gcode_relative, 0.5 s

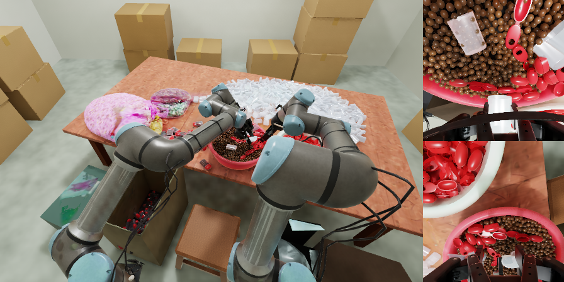R 636 -296 185, 19 32 -93, -82 57 2, 54. L 649 -231 152, -40 -58 -71, 82 -58 0, 35. Camera -129 -55 952, 69 3 -73, 4 -100 0

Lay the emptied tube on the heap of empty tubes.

T1 G91 G1 X-0.5 Y0.5 Z-0.1 A0.0 B-0.2 C0.2 S55.2
T2 G91 G1 X0.0 Y0.0 Z0.0 A0.0 B0.0 C0.0 S15.9
